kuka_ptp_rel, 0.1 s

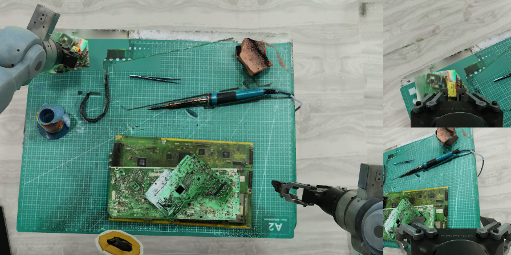R joints -70 22 -7 115 97 -20 21, 310 -204 139, 36 40 -84, 1 -91 -43, 103. L joints 0 -48 63 -64 -79 36 -2, 594 266 85, 34 -16 -93, -43 -90 -1, 18. Camera 115 -4 1403, 24 1 -97, 3 -100 0

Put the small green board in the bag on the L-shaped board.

R: GRIP(103.1)
L: PTP_REL {A1 0.43, A2 1.43, A3 -0.27, A4 -4.72, A5 -0.81, A6 0.45, A7 -3.20}
L: GRIP(0.0)
